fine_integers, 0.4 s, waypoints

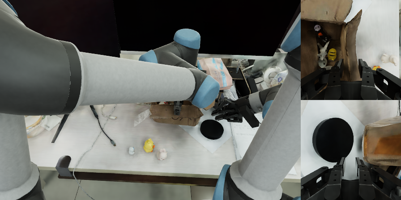R 469 -267 65, 30 64 -71, 29 65 70, 22. L 432 -81 157, 0 0 -100, -97 26 0, 29. Camera -109 49 720, 72 -3 -69, -4 -100 0
46891,-26650,6519,5799,26948,11045,2175,43241,-8062,15683,-19091,24940,79,2944

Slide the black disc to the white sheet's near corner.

50314,-27359,6327,4458,27571,11339,2171,43239,-8075,15687,-19082,24934,56,42
